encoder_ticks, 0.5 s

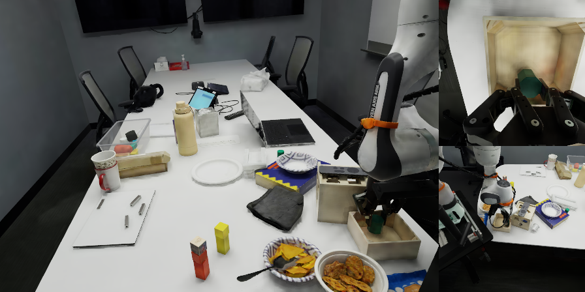R joints -35 31 -1 -156 -1 188 9, 292 -210 46, 0 0 -100, 71 70 0, 37. Camera 86 540 625, 68 -61 -42, -70 -71 -8
1652,2403,2038,277,2034,4185,2146,37

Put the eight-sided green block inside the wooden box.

1652,2403,2039,277,2034,4185,2146,49
